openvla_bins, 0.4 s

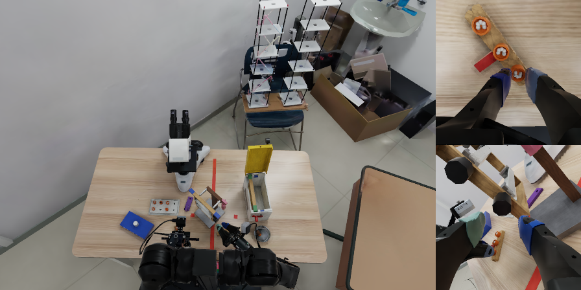R 12 365 1196, -72 -58 37, 49 -6 87, 35. L -168 442 1252, 0 28 96, 100 4 -1, 15. Camera 1325, 1 -52 -85

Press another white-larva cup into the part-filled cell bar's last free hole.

128 128 128 128 128 128 91 128 128 128 129 129 129 66
